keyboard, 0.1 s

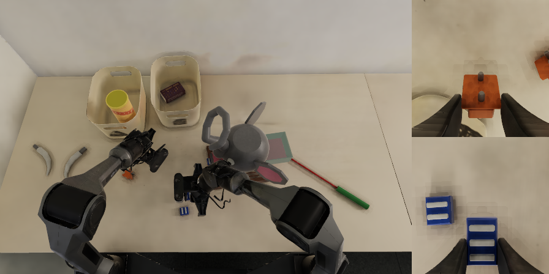R -54 878 196, -34 94 -5, -9 2 100, 25. L -245 846 339, -26 92 28, -56 8 -82, 33. Camera 915, -1 91 42, 100 1 0

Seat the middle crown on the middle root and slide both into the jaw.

R> d7 r9 s7 q1 j1 x7 L> d4 s8 i2 q1 l2 x7
